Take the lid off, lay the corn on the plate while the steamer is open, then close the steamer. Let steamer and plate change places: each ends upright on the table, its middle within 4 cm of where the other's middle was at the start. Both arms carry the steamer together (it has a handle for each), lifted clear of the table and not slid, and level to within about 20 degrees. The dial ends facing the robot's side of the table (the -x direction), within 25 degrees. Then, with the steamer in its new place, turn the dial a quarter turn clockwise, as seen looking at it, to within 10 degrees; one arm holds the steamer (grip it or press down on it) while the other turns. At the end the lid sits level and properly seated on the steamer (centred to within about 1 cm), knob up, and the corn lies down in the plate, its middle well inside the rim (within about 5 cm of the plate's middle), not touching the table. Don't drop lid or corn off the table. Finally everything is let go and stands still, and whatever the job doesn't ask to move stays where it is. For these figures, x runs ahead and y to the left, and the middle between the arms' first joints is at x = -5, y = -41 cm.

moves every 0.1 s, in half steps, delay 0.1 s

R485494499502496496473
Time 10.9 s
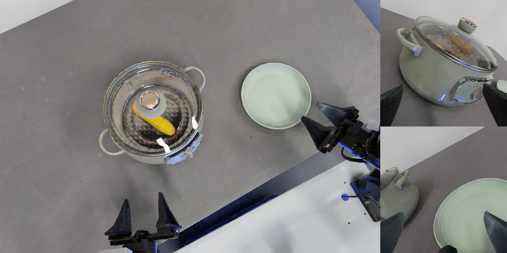C576 R572670302430522568566554552088 L472666252494522597588456515088

R469486500504492493473
R450468502509490491485
R439456505513488488500
R438456507513488488500
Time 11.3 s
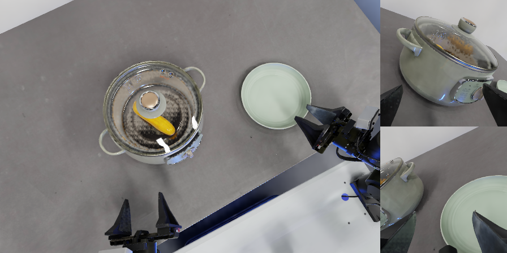C576 R563667301425527561565548558062 L472666252494522597588456515088

R438458507513488488500
R435460505513486488500
R436464504511486487500
R435466505511486487500
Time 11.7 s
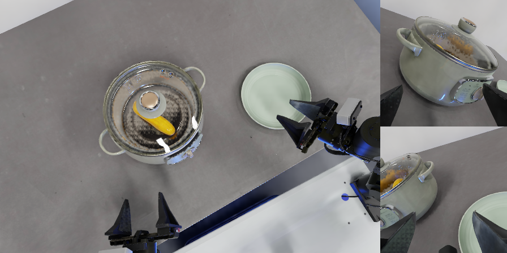C576 R550661301422530555562539568062 L472666252494522597588456515088

R431470504512486486500
R434472503511486487500
R434476503509486487500
R429478503510486485500
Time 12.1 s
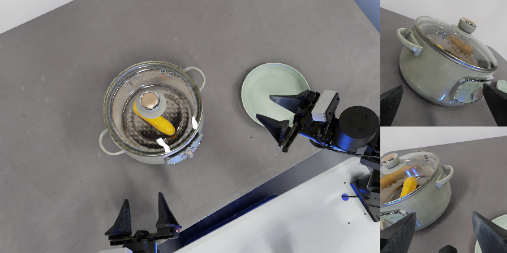C576 R537655301419534549558530575062 L472666252494522597588456515088

R432484502508486484500
R432488502508486484500
R428490500508486484500
R431492499508486484500
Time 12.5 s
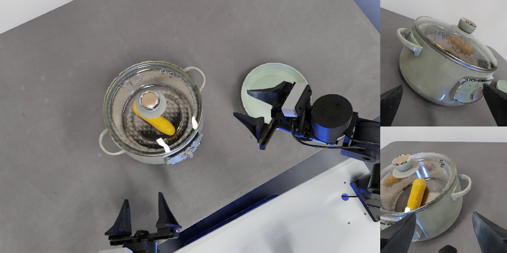C576 R525652301419539543554522581062 L472666252494522597588456515088

R431494499508486484500
R427496499508484484500
R429498498505484485500
R429500498506484483500
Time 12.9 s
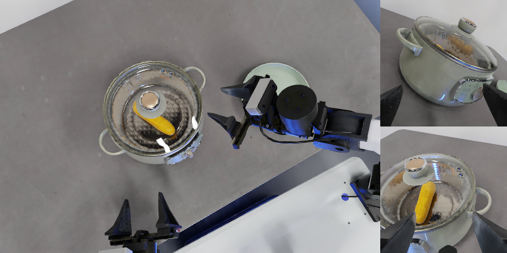C576 R511650301419545537547514587062 L472666252494522597588456515088

R429500498506484483500
R434504498507486486500
R458508499504490488500
R467508499503492490500
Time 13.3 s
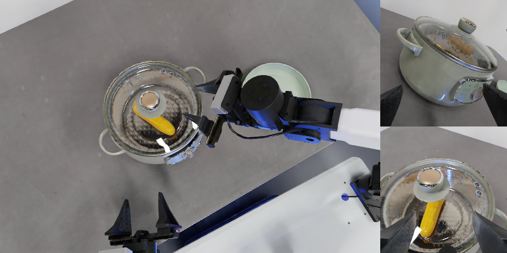C576 R498648301419550532540506591062 L472666252494522597588456515088

R465504498502494492500
R465504498504494493500
R471508499502494492500
R477508502502494492500
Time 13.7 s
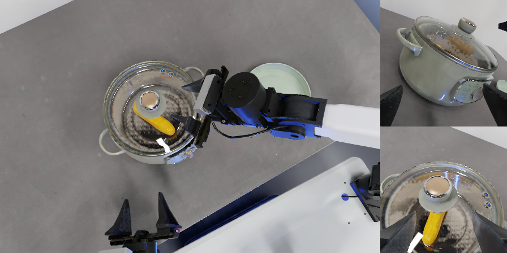C576 R492648301420553529536503593062 L472666252494522597588456515088

R479508501501496494500
R482508500503496495500
R482508500
R482508500500496496500
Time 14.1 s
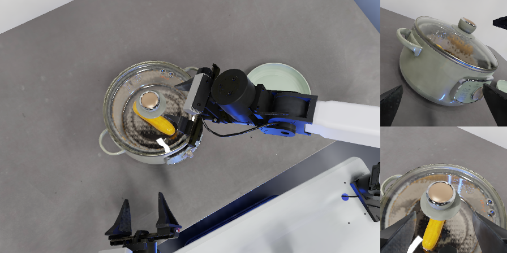C576 R488648301421554528533501594062 L472666252494522597588456515088

R484508501
R491508500
R496510500
R496508500
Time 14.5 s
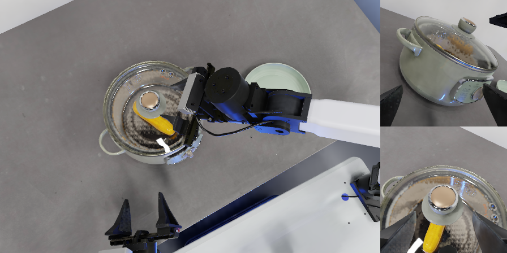C576 R487648301421555527532501595062 L472666252494522597588456515088

R496508500
R496508500
R497508501
R497508501
R496510503
R496508503
R496508500
R496508500
R496510503
R496510503
R496508503
R497508501
R497508501
R496508503
R496508503
R496508503
R496508503
R497508501
R497508501
R497504501
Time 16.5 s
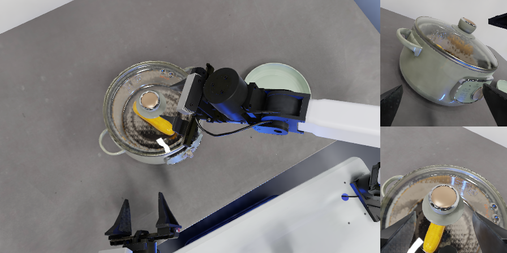C576 R486648301421556526532501595062 L472666252494522597588456515088

hold
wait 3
R487512503
R477520506
R460534513
